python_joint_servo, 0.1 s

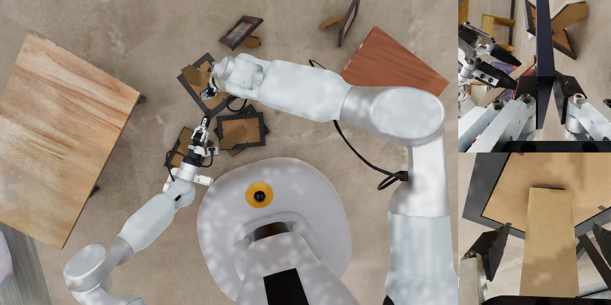R joints 17 75 -85 66 -86 35 3, 528 60 211, 11 39 -91, -78 60 16, 77. L joints 21 -44 81 -84 14 13 -47, 430 78 207, 78 -58 -24, -31 -1 -95, 13. Camera 467 -19 1162, -20 8 -98, -31 -95 -1
right.servo_j([0.295, 1.304, -1.484, 1.159, -1.502, 0.607, 0.052])
right.gripper.move(0.077)
left.servo_j([0.360, -0.776, 1.405, -1.465, 0.240, 0.223, -0.822])
left.gripper.move(0.013)

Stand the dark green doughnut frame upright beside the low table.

right.servo_j([0.370, 1.239, -1.504, 1.269, -1.452, 0.620, 0.028])
left.gripper.move(0.000)
